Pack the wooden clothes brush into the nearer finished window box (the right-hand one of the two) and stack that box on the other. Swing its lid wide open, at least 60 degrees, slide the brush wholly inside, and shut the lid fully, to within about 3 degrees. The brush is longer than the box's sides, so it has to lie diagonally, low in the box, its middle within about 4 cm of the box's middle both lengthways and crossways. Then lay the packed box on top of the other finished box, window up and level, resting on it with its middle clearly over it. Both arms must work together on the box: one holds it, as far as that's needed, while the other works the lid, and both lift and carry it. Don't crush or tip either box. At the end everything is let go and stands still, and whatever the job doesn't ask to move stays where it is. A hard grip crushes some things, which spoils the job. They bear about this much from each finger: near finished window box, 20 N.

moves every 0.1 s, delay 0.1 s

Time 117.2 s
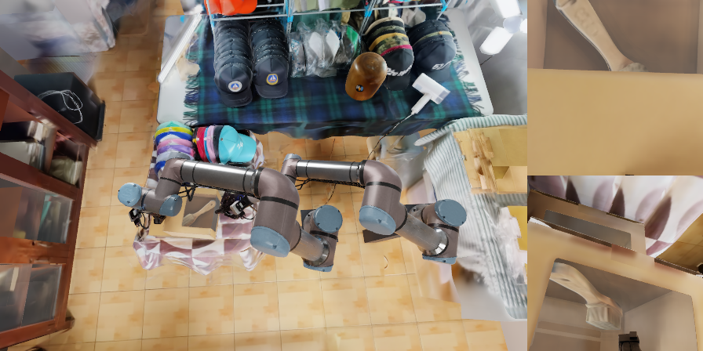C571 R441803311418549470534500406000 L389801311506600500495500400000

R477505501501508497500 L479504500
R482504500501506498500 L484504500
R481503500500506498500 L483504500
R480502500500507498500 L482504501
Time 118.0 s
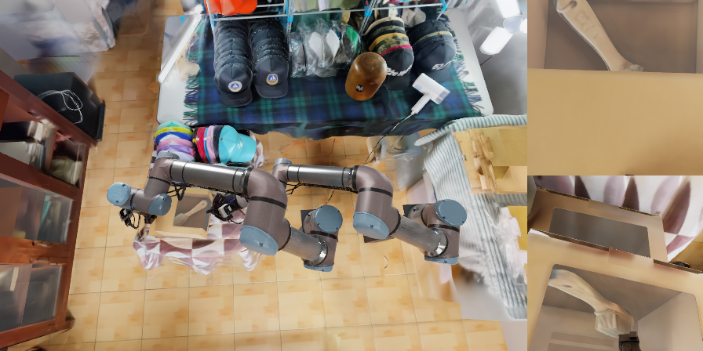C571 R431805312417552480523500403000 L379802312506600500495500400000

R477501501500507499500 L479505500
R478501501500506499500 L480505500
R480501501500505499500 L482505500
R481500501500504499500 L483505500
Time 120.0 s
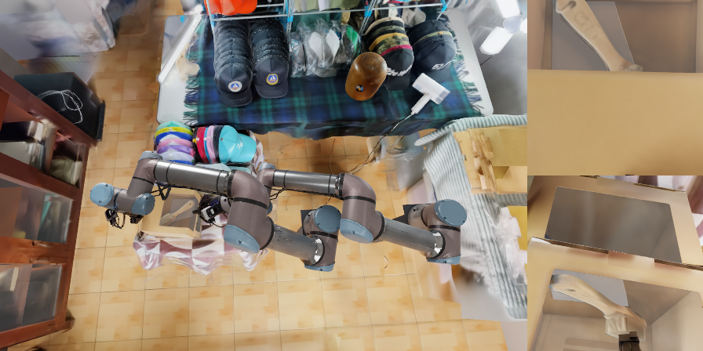C571 R416808313417555489513500401000 L364805313506600500495500400000

R496501499 L498505499
R496501499 L498505499
R496501500 L498505499
R496500500 L498505500
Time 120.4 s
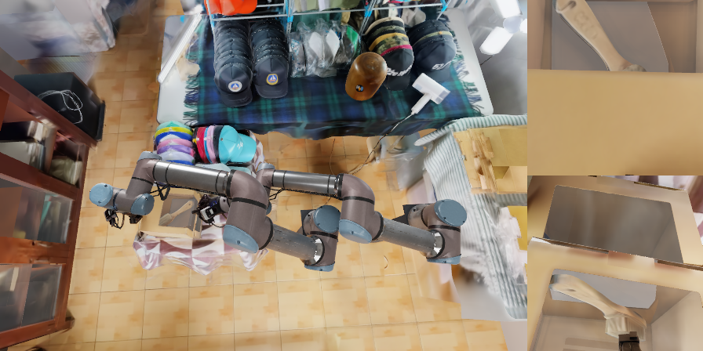C571 R415809312417555489513500401000 L363806313506600500495500400000

R496500500 L498505500
R496500500 L499504500
R497500500 L500504500
L500503499
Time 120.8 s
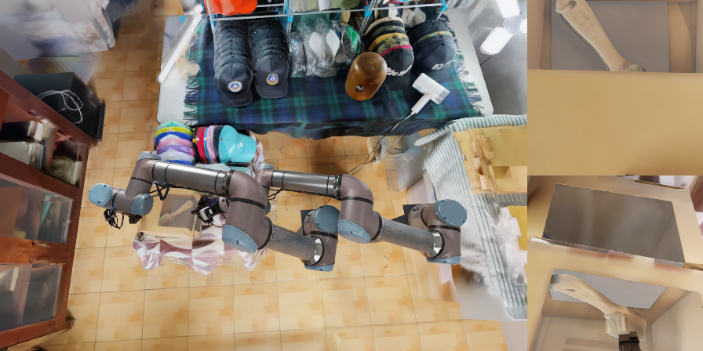C571 R414809313417555489513500401000 L362806313506600500495500400000

L501503499
L502503499
L502503499
L502503500
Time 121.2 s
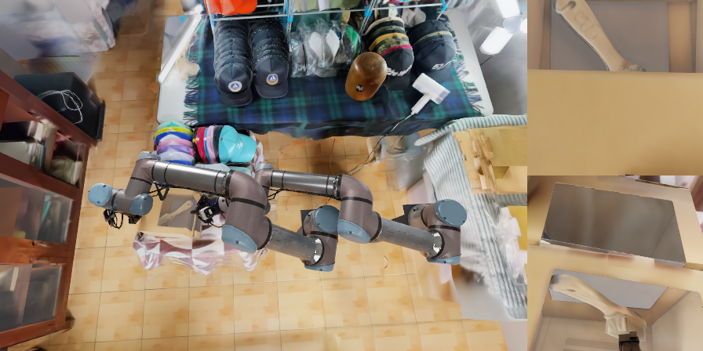C571 R414809313417555489513500401000 L362806313506600500495500400000

L502503500
L502503500
R500500500 L502504500
R500501500 L502505500
R500501500 L502506500
R500502500 L502507500
R500502500 L502507500
L502507500
L502506500
L502505500
L502505500
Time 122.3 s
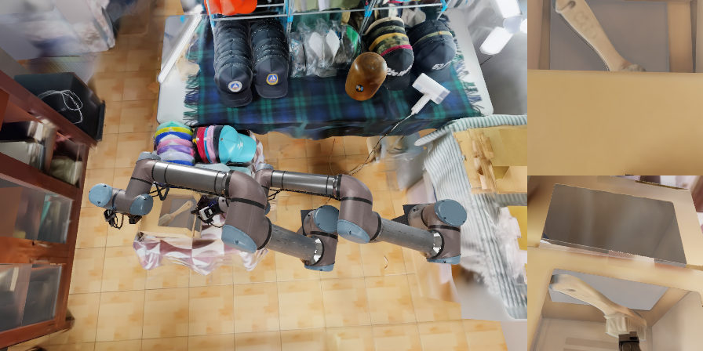C571 R414810313417555489513500401000 L362807313506600500495500400000

L502504500
L502504500
L502504500
L502504500
R500501500 L502505500
R500502500 L502505500
L502505500
L502505500
L503505500
L503505500
L503505500
L503504500
L503504500
L503503500
R503502499 L500503500
R506502499 L497503500
R511499501 L496497500
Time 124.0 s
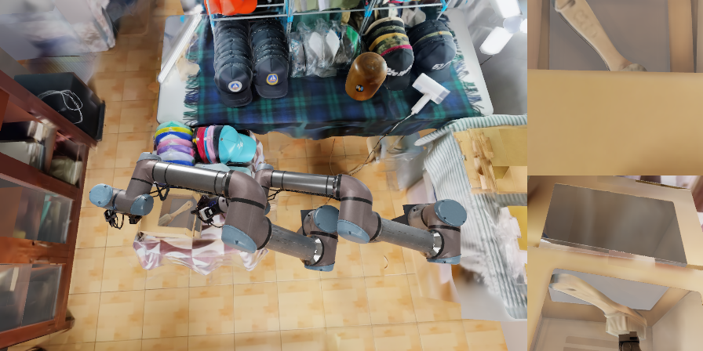C571 R414811313417555489513500401000 L362808313506600500495500400000

R515493503 L494491500
R517487505 L493485500
R515489506 L495487500
R515488506501500501514 L495485500
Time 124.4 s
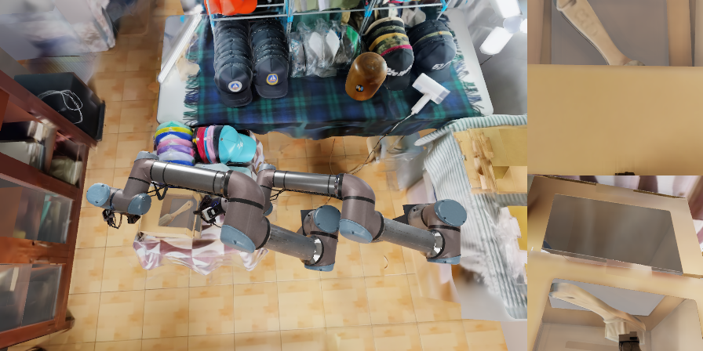C571 R417811313417555489513499401000 L361806313507600500495500400000

R515488506501500501505 L496484500
R516487507501500501505 L496481499
R517486508500500501505 L496479499
R514488507500500501494 L497483499
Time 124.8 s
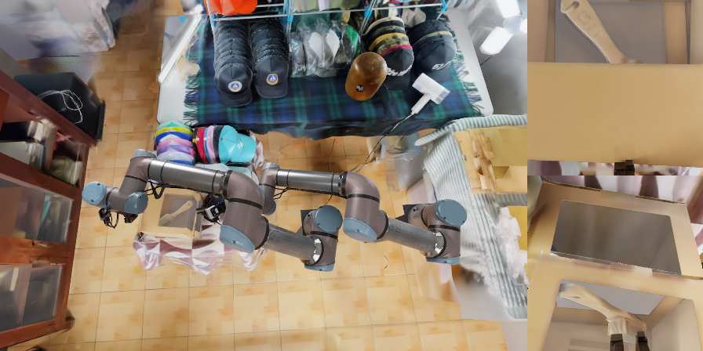C571 R420809314417555489513500401009 L360801313507600500495500400000

R513487507500500501515 L498482500500500499519
R512487507500500501517 L499482500500500499519
R512487508500500501517 L500481500500500500519
R512487509500500501533 L501479500500500500536
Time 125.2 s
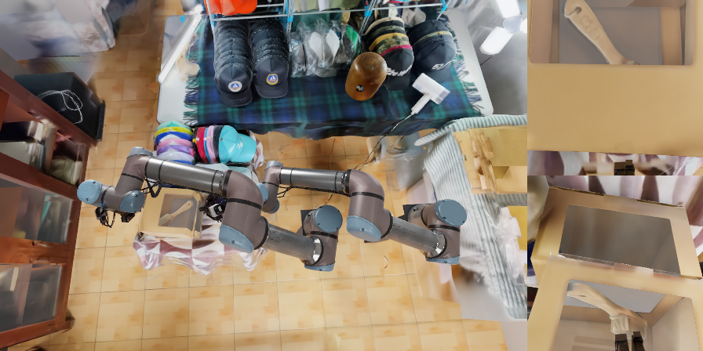C571 R424807315417555489513500401011 L359796313507600500495500400003

R512487509500500500520 L501478500500500500529
R512486509500500500516 L501477500500500500517
R512486509500500500533 L501476500500500500534
R512487508500500501520 L501477500500500500527
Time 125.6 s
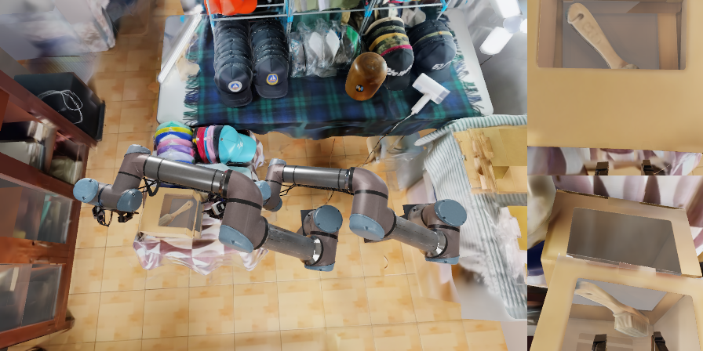C571 R426805317417555489513500401036 L359792313507600500495500400031

R511488508500500501516 L501479500500500500517
R510489507500500501516 L501482500500500500517
R509489507500500501521 L501484500500500500527
R508490506500500501516 L501487500500500500517
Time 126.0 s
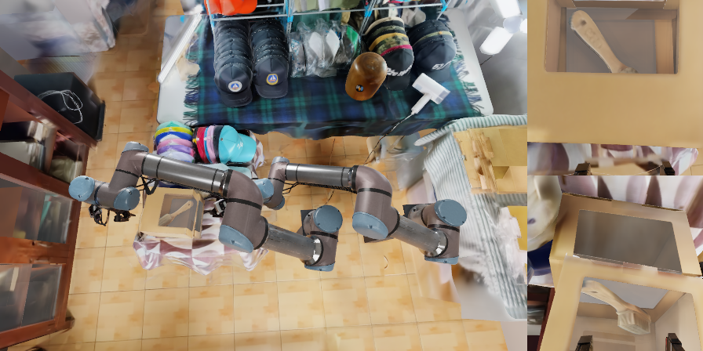C571 R429803319417555489513500401054 L359786313507600500495500400053

R507490506501500501517 L501488500500500499517
R507490505501500501517 L501489500500500499517
R506491505 L500490500500500499510
R506491505 L500491500
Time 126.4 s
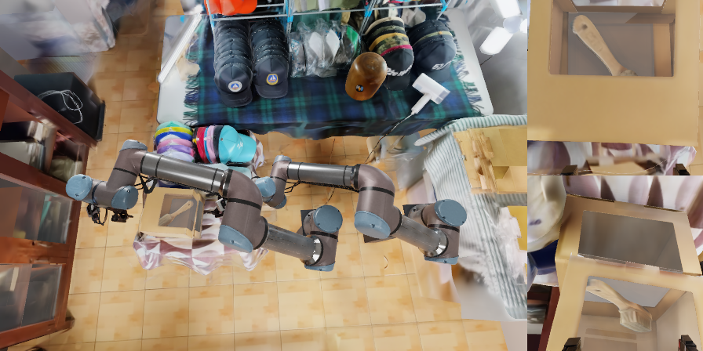C571 R431802320417555489513500401071 L360782313507600500495500400070

R505492504 L500493500
R505493504500500500516 L500494500500500500517
R504493503500500500516 L500495500500500500517
R504493503500500500516 L500496500500500500517
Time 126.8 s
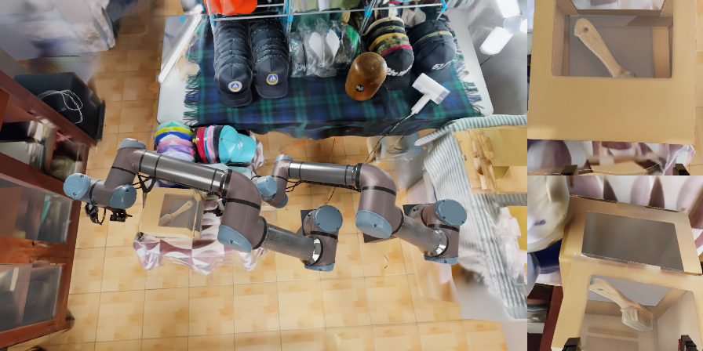C571 R432801321417555490513500401071 L360780313507600500495500400070

R504494503500500500516 L500496500500500500517
R503494503 L500496500500500500511
R503494503 L500497500
R503494502 L500497500
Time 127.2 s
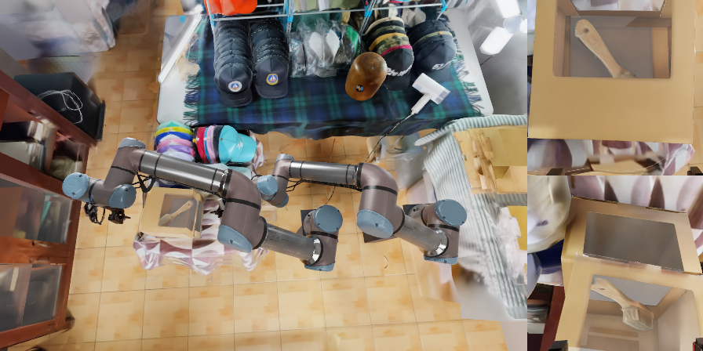C571 R433800321417555490512500401087 L360779313507600500495500400087

R503495502 L500498500
R503495502 L500498500
R503495502 L500498500
R503494502 L500498500
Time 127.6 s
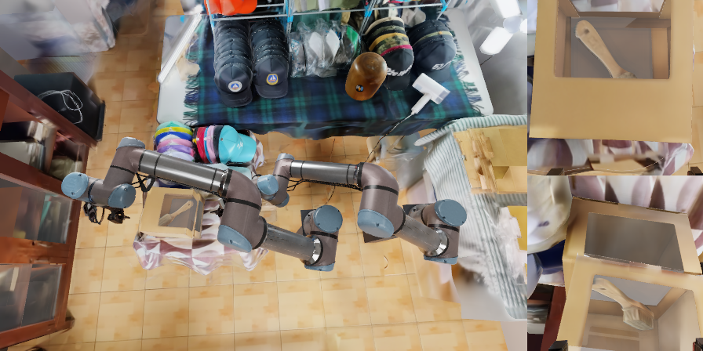C571 R433800322417555490512500401087 L360777313507600500495500400087

R503494502 L500498500
R503494502 L500498500
R503494503 L500498500
R502494503 L500497500
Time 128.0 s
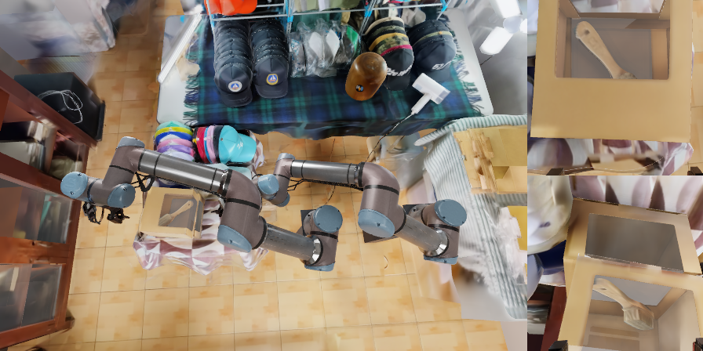C571 R434799322417555490512500401087 L360777313507600500495500400087

R502494502
R502495502
R501495501
R501495501
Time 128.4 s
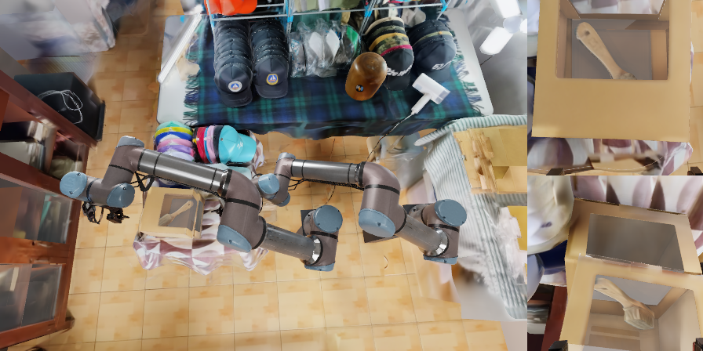C571 R434799322417555490512500401087 L360776313507600500495500400087

R501495501
R501496501
R500497501
hold
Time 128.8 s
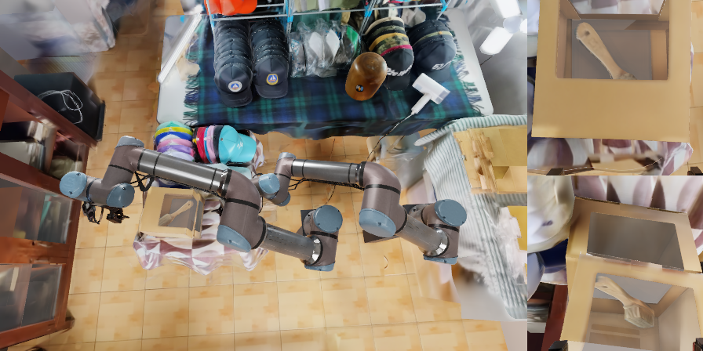C571 R434798323417555490513500401087 L360776313507600500495500400087

hold
hold
hold
hold
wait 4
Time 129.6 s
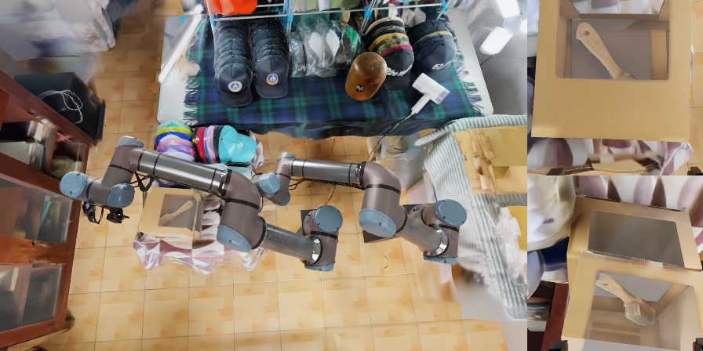C571 R434798323417554490513500401087 L360776313507600500495500400087

R501502499
R501502499
R501502500
R501502500
hold
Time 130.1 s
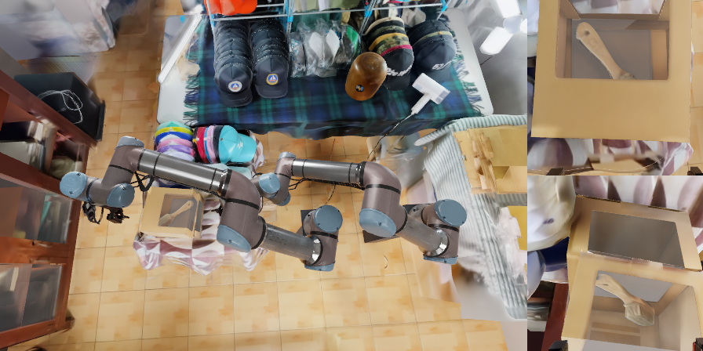C571 R434798323417554490513500401087 L360776313507600500495500400087

done
